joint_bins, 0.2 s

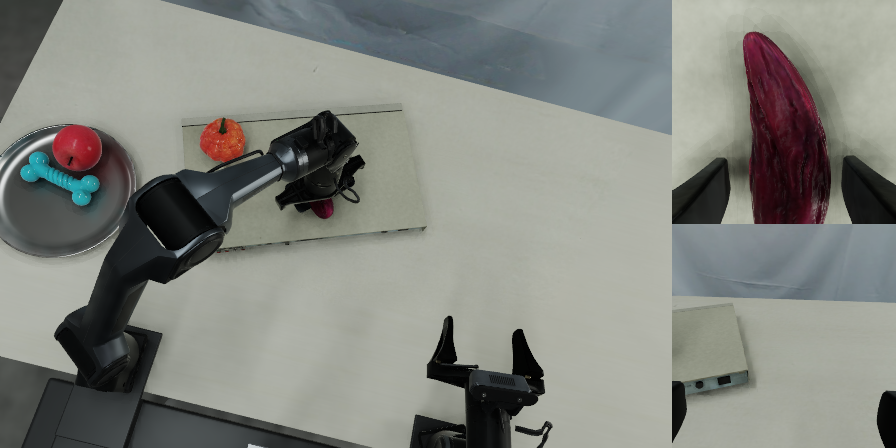R joints -20 1 0 3 19 1, 178 -251 196, 96 14 -24, 13 -99 -5, 100. L joints -38 124 -95 0 66 -80, 357 46 61, 0 0 -100, 73 -68 -1, 60. Camera -1 6 953, 34 -1 -94, 28 -96 11

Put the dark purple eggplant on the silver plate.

128 128 128 128 128 128 255 128 127 129 128 127 128 153
